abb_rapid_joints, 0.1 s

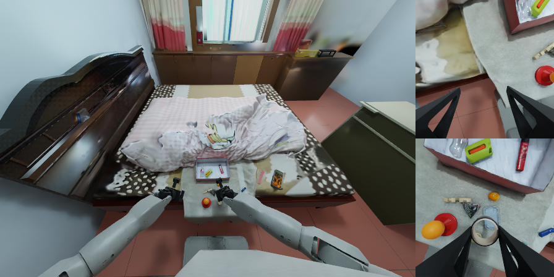R joints -13 -29 63 88 -62 -36 -38, 428 -32 85, 39 14 -91, 38 -93 2, 48. L joints -3 48 -38 -95 58 39 -20, 417 285 106, 36 -10 -93, -26 -97 0, 89. Torso joints -297. Base. Camera 160 58 991, 66 0 -75, 0 -100 -1
T_ROB_R: MoveAbsJ [-13.3,-29.1,62.6,87.7,-61.7,-35.9,-37.7], vmax, fine, tool0;
T_ROB_R: g_MoveTo 47.9;
T_ROB_L: MoveAbsJ [-3.2,47.9,-38.5,-94.7,57.9,38.9,-19.8], vmax, fine, tool0;
T_ROB_L: g_MoveTo 88.5;
Set_torso [-297.3];
Set_base [0.0,0.0,0.0];

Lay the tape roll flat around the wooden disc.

T_ROB_R: MoveAbsJ [-10.7,-29.1,62.5,89.8,-63.3,-33.6,-41.2], vmax, fine, tool0;
T_ROB_R: g_MoveTo 43.0;
T_ROB_L: g_MoveTo 90.0;
Set_base [-0.2,0.2,0.0];
